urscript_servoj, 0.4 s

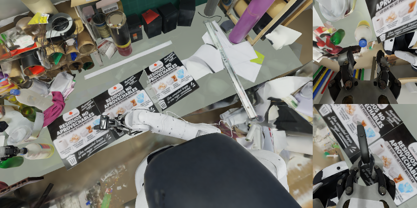R joints -50 -92 37 -81 -64 -11 60, 406 191 82, 27 64 -72, 92 -39 -1, 23. L joints -32 -24 38 -56 -15 -30 -81, 419 595 234, 0 0 -100, -26 -97 0, 63. Camera 196 25 991, 24 -10 -97, -39 -92 0
servoj([-0.8770, -1.6084, 0.6426, -1.4112, -1.1159, -0.2003, 1.0450]) # right
rq_move(207) # right
servoj([-0.5523, -0.4268, 0.6635, -0.9711, -0.2577, -0.5303, -1.4187]) # left
rq_move(121) # left

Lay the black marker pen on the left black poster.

servoj([-0.7285, -1.9181, 0.5696, -0.8649, -1.1740, -0.2669, 0.8141]) # right
rq_move(255) # right
servoj([-0.5639, -0.4285, 0.6890, -0.9711, -0.2671, -0.5303, -1.4113]) # left
rq_move(124) # left
